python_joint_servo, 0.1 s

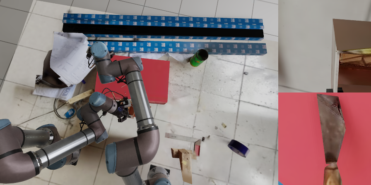R joints 119 -48 55 -109 -88 -21, 654 209 218, 18 15 -97, -77 64 -5, 24. L joints 45 -84 130 -157 -118 33, 353 -21 133, -11 -55 -82, 98 7 -18, 5. Camera 325 -96 1211, 18 4 -98, 26 -97 0
right.servo_j([2.075, -0.845, 0.956, -1.906, -1.532, -0.362])
right.gripper.move(0.024)
left.servo_j([0.785, -1.468, 2.277, -2.738, -2.051, 0.583])
left.gripper.move(0.005)

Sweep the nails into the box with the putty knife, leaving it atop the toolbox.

right.servo_j([2.067, -0.902, 1.070, -1.971, -1.539, -0.348])
right.gripper.move(0.000)
left.servo_j([0.787, -1.470, 2.276, -2.741, -2.044, 0.583])
left.gripper.move(0.000)
